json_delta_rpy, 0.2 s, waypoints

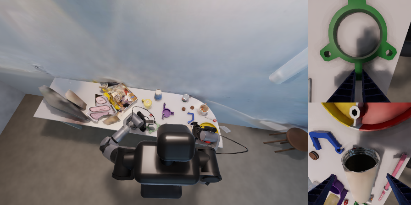R 251 -258 83, 36 16 -92, -93 8 -35, 103. L 291 154 14, 3 -26 -97, -99 -10 0, 14. Camera -1 53 1270, 40 2 -92, 2 -100 -1

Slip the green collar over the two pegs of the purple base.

{"right": {"position": {"x": -0.2, "y": 0.1, "z": 0.0}, "rotation": {"roll": 0.1, "pitch": 0.2, "yaw": -0.1}}, "left": {"position": {"x": 2.9, "y": -3.8, "z": 56.5}, "rotation": {"roll": 0.2, "pitch": 0.2, "yaw": -0.5}, "grip": 0.00}}
